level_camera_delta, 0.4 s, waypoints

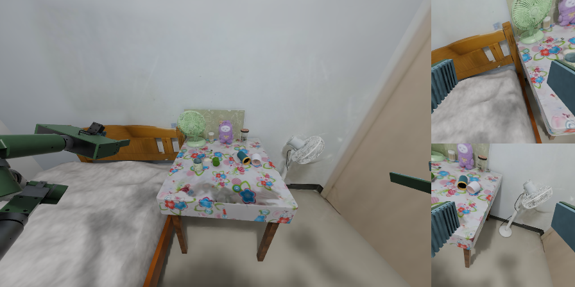R 476 193 216, 0 37 93, 96 -27 11, 86. L -379 196 408, -3 37 93, 94 32 -10, 86. Base. Camera 548, 0 47 88, 100 0 0

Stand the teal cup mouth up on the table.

L500500500500500500500 B520500501
